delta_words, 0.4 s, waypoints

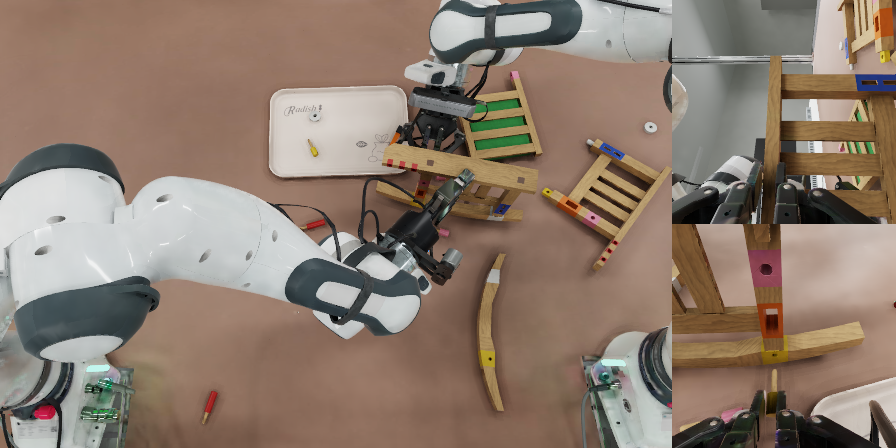R 163 1000 498, -18 70 -69, -97 -2 23, 11. L 206 851 399, 68 -2 73, 1 100 2, 12. Camera 1034, -2 94 35, 100 2 0

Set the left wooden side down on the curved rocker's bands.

R right 0 tipaway 0 close 11 L right 1 down 1 tipnear 1 close 12
